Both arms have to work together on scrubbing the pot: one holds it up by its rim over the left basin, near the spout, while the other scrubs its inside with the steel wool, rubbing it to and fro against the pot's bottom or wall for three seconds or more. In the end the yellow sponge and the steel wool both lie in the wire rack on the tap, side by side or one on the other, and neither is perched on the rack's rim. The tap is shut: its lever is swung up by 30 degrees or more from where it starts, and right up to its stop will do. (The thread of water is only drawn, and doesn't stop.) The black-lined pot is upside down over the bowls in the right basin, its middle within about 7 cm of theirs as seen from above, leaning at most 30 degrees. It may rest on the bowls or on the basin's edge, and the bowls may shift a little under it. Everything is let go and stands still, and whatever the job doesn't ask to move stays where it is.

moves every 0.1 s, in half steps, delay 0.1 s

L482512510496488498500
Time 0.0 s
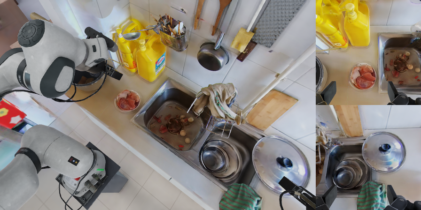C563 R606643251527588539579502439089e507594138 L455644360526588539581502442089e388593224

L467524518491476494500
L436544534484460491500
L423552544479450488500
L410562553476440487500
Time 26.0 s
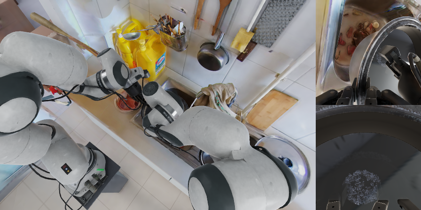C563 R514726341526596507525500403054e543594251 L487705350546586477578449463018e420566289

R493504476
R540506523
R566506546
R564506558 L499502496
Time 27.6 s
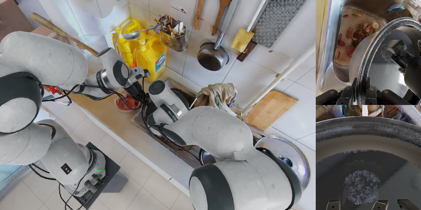C563 R522727346526596507525500403053e544594250 L488705351546586478578449463018e420566289

R459500480
R431502446
R427498434
R458500456 L501498504
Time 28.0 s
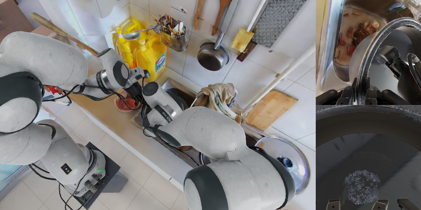C563 R514727341526596507525500403053e541593250 L488706350546586477578449463018e420566289

R487504485
R505506504
R501506502
R496504498 L499500496
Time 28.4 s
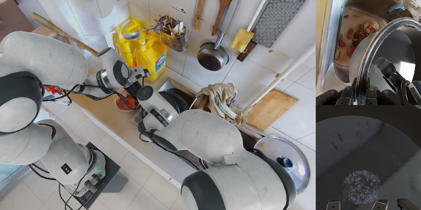C563 R511726338526596507525500403053e540591248 L488705351546586478578449463018e420566289

R496504498
R497504499
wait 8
R505480497
R508458494
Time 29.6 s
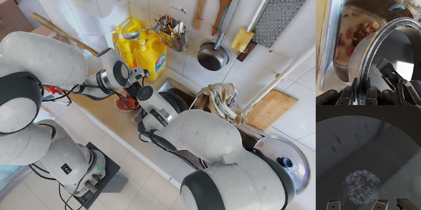C563 R510727338525597506525500403053e540591248 L488705351546586478578449463018e420566289

R515422490
R521398485 L494508502
R523394484 L494510502501500502483
R522406482 L497506502501500502483
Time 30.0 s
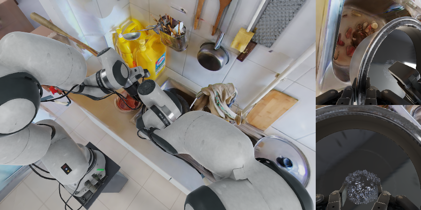C563 R512712337525597507525500403053e540584241 L488705351546586477578449463017e420566288

R515436487 L498502501500500500483
R512454489
R507478493
R507488495
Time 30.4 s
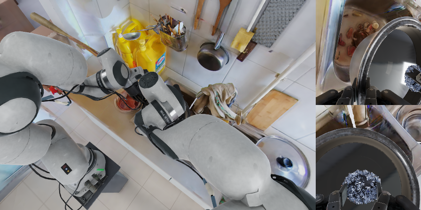C563 R514701335525597506525500403053e540579234 L488705351546586478578449463017e420566289

R505492497
R505492497
R505492497
R506492498
R503494498
hold
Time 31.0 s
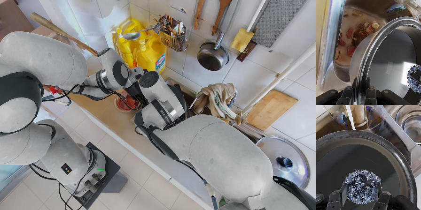C563 R515700335525597506525500403053e540578233 L488705351546586478578449463017e420566289

hold
hold
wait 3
R512478492
R522454482
